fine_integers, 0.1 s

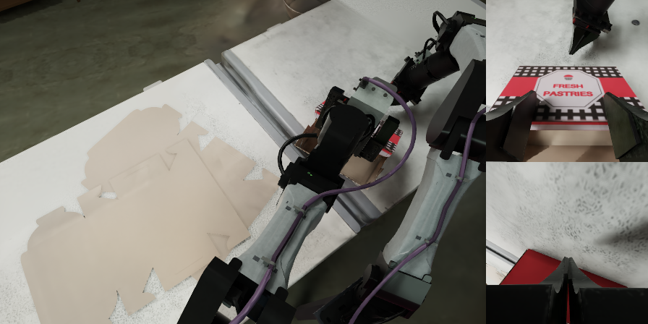R 332 -566 46, 38 15 -91, -86 -31 -41, 0. L 282 -401 157, 33 -92 -19, -94 -34 1, 78. Camera 99 -1 685, 39 -25 -89, -54 -84 0
33239,-56628,4588,-22659,15937,-3236,0,28202,-40098,15718,16232,-11336,13352,7766

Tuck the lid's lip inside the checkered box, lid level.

33230,-56636,4583,-22665,15942,-3233,0,28026,-39417,13857,16342,-11567,13352,7784
